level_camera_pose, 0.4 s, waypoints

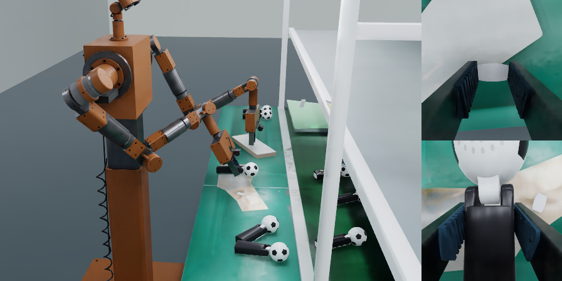R 106 808 1862, 49 87 -8, -18 1 -98, 41. L 196 812 2218, 1 100 0, -23 0 -97, 30. Camera 875, 0 34 94, 100 0 0
R527702715549587492482501402041 L549703805501600500477500403030

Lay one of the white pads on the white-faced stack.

R525705721550586490482499402000 L551704811501600499475499403020
